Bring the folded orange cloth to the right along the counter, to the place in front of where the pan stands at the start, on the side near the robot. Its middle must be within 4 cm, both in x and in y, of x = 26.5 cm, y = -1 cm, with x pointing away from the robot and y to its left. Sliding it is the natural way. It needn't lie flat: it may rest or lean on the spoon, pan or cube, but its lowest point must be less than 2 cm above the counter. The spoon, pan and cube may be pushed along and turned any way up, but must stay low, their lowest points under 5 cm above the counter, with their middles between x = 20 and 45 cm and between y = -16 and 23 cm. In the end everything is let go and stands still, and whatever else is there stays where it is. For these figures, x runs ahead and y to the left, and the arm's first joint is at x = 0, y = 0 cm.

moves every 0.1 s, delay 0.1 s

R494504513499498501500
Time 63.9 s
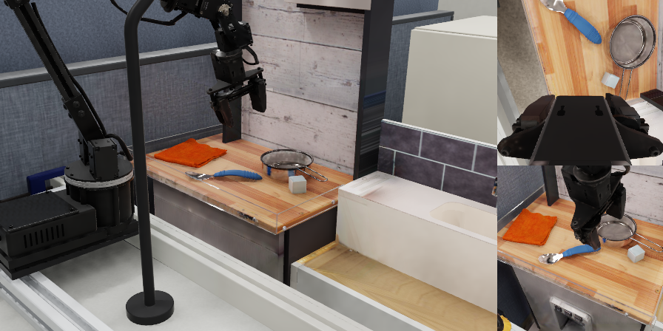C521 R501559466519597515420524445052

R487507527498495502500
R483509535497492502500
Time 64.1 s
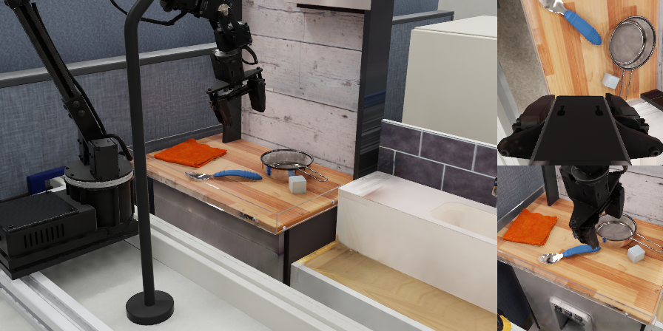C521 R499560469518597514421523443052

R483510537497492502500
R484509535498492502500
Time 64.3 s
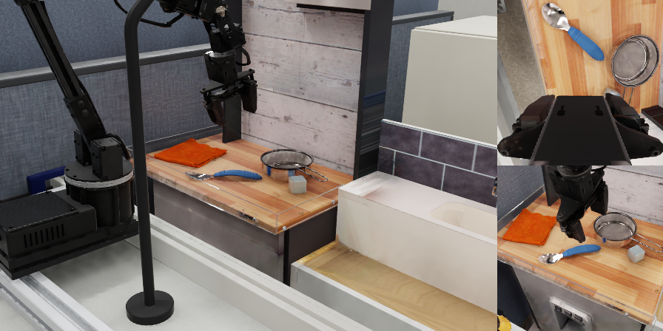C521 R496562476515598512423519440052

R484510534498492502500
R484510534498493501500
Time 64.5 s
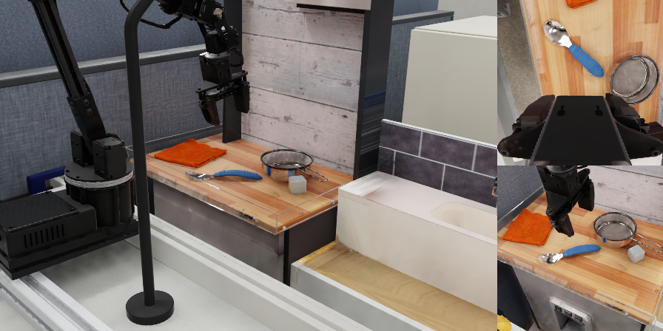C521 R494564482513599511425517436052

R484510533498493501500
R483511534498492502500
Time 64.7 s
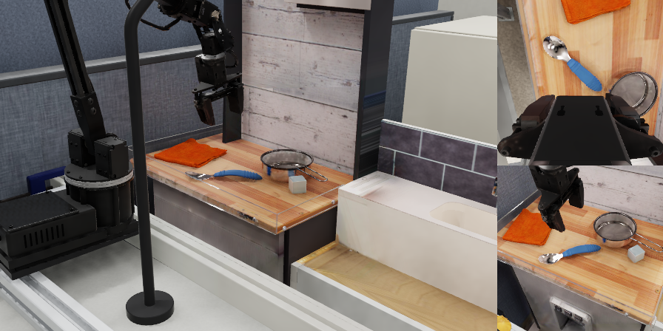C521 R491566488511599510427515433052

R483513534498493502500
R483513532498493502500
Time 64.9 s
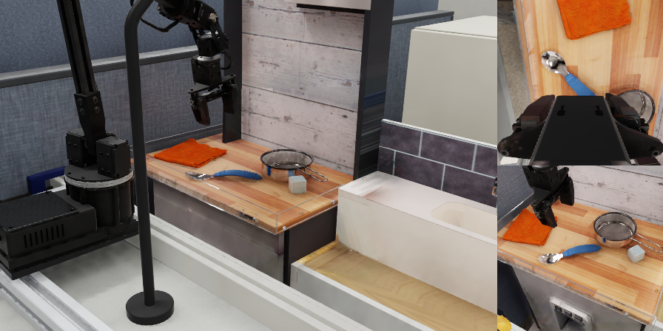C521 R488568494509599508430512430052

R483514532498493502500
R483515534498493502500
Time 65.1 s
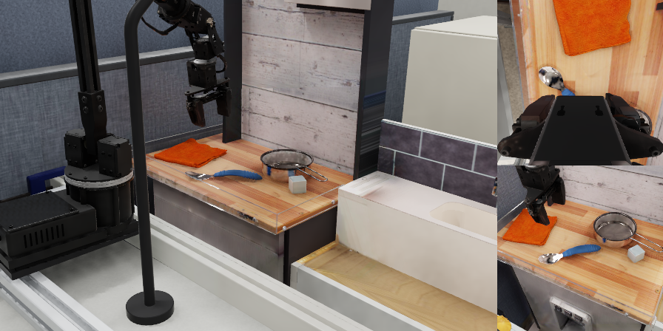C521 R485570499507600507432510427052

R483515531498494502500
R483517530498494502500
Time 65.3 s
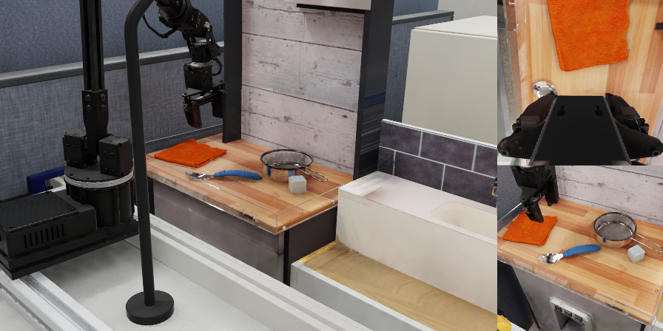C521 R483573505505600505435507424052

R483518529498494502500
R484517526498495502500
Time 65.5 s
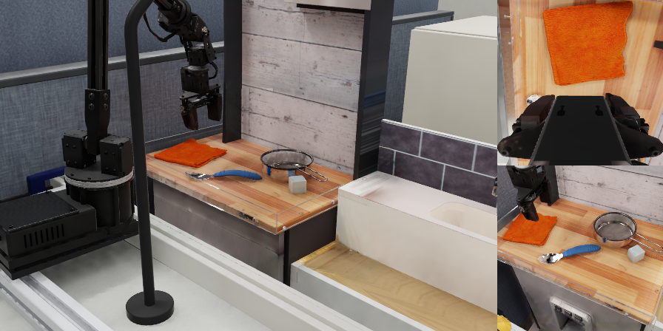C521 R481577510504600503438505421052

R488512519499496501500
R490511514500497501500
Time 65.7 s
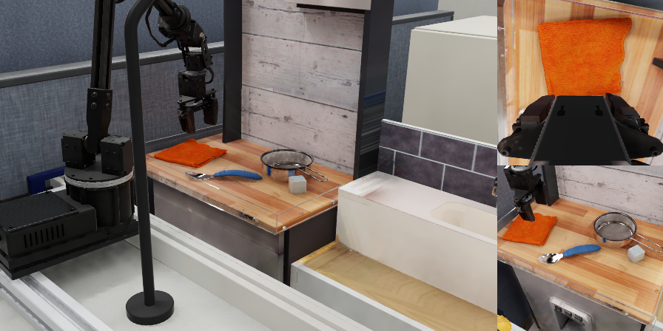C521 R479579514503600502441503419052

R491511512500498502500
R492511512
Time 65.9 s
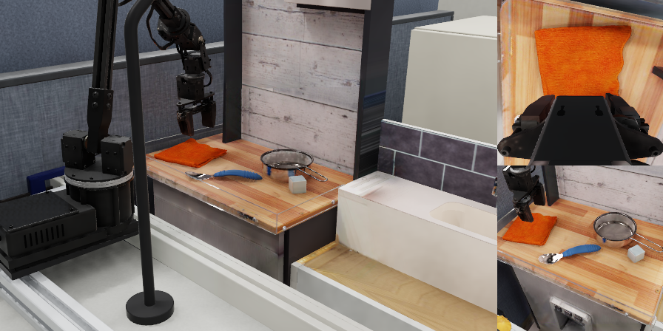C521 R478581516502600501441502419052

R492509511501498501500
R492507509501497501500
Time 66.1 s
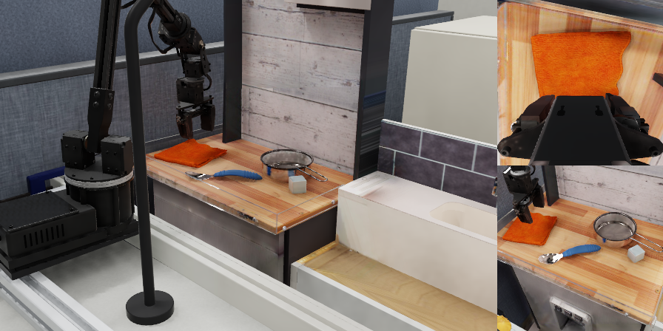C521 R478583517502600500442501419052

R493506508
R493506508500498501500
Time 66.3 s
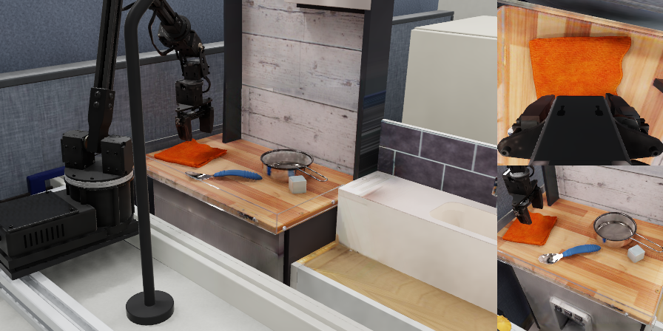C521 R477584518501600500442501418052

R493506508
R492505508
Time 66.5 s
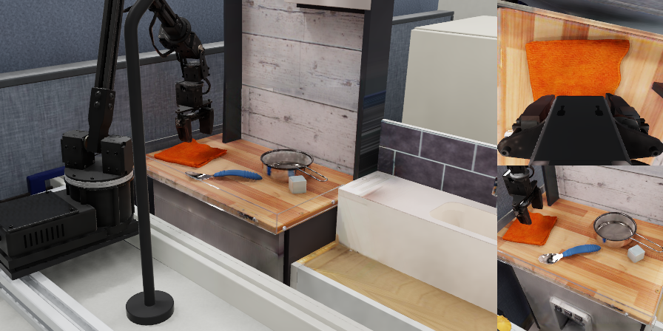C521 R477585519501600500443501418052

R494503505
R494502504
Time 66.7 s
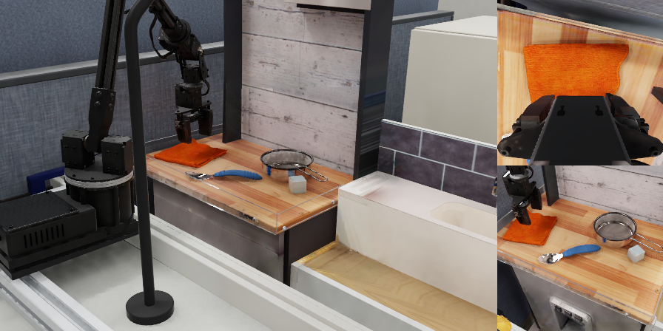C521 R476586520501600499443500418052

R495501503
R495501503
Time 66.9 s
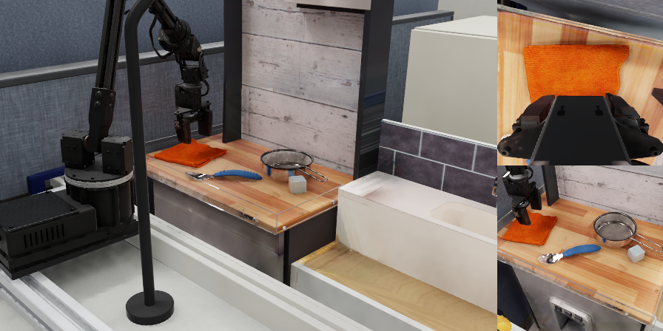C521 R476586520501600499443500418052

R495500503
R495500504
R496501502
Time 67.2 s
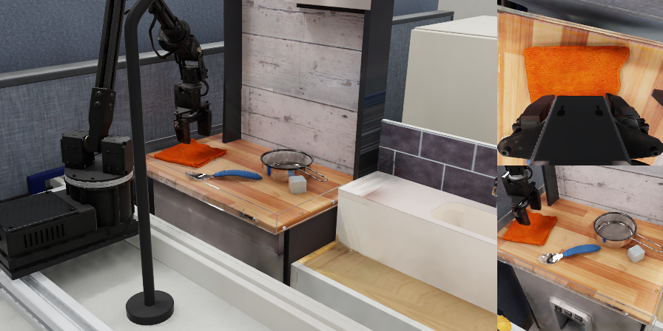C521 R476586520501600499444500417052

R497500502
R497500502
R497500502
R497500502
R497500502
R498500501
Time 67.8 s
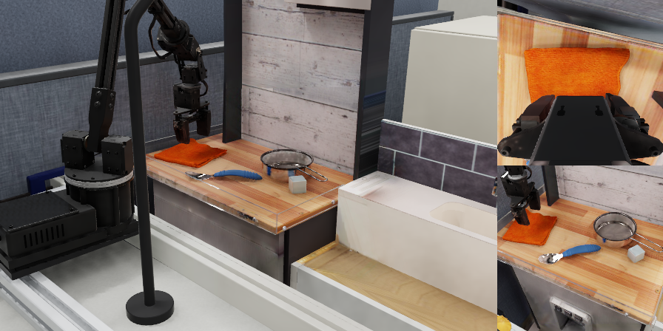C521 R475586520501600500444500417052

hold
hold
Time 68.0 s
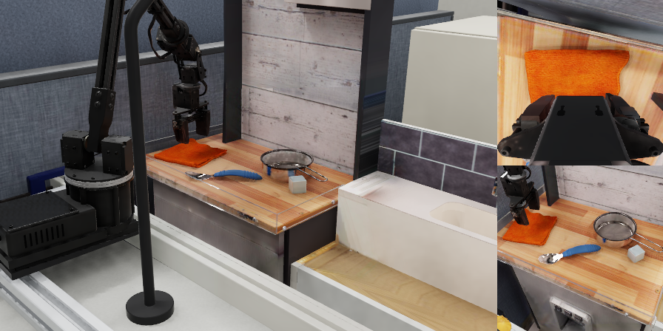C521 R475586520501600500444501417052

hold
R500503501
R500506501
R500507500
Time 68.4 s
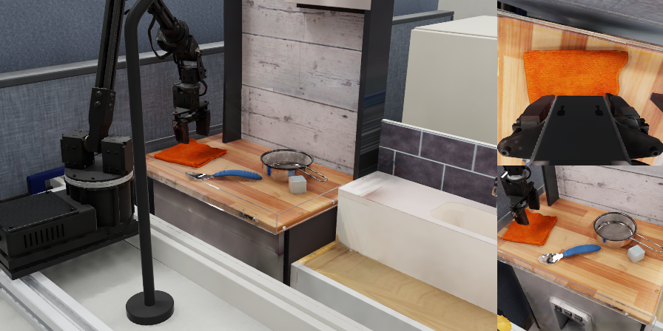C521 R475587521501600501444501417052

R500508499
R500508499
